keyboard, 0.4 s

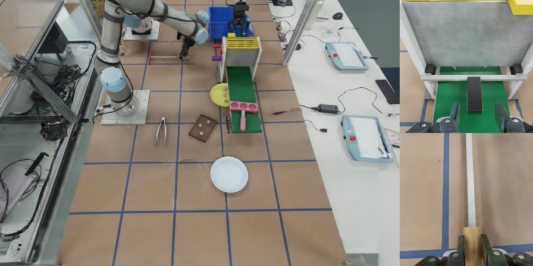R -132 961 1156, -48 88 -1, 2 2 100, 22. L 229 822 1149, 0 70 -71, -100 0 1, 46. Camera 998, 0 87 50, 100 1 0

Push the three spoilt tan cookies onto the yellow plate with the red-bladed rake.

R> x22
